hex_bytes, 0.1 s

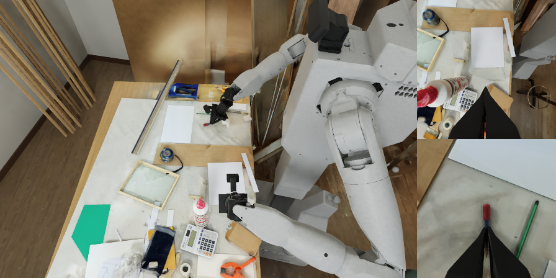R 23 1181 955, -48 85 -19, -34 1 94, 6. L 87 986 409, -2 88 48, 100 1 2, 0. Camera 1195, 0 82 58, 100 0 0

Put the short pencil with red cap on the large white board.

87B81179281F7F07AFFFF800800800800800800FFF
